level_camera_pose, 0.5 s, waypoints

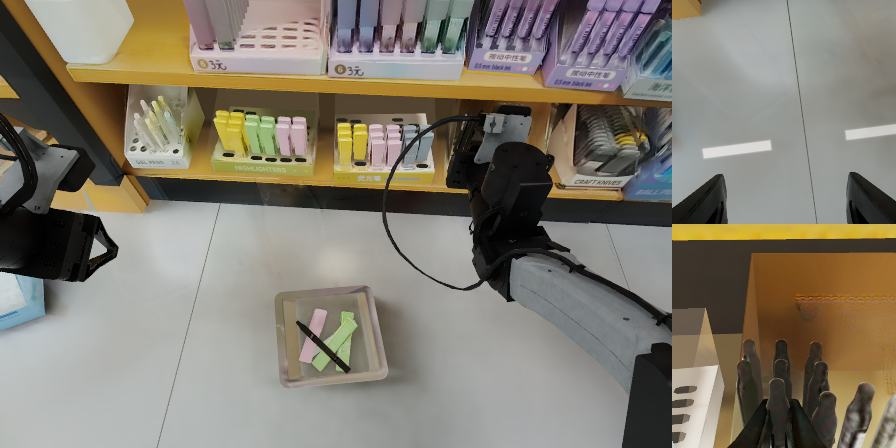R 224 454 443, 11 15 98, 99 -2 -11, 10. L -293 403 220, 8 91 40, 98 -1 -17, 59. Camera 678, 0 85 53, 100 0 0
R556614361511515598599498489010 L427601305508591540598499483059

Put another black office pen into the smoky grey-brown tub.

R556604359511508599599500489004 L427601305508591540598499482060
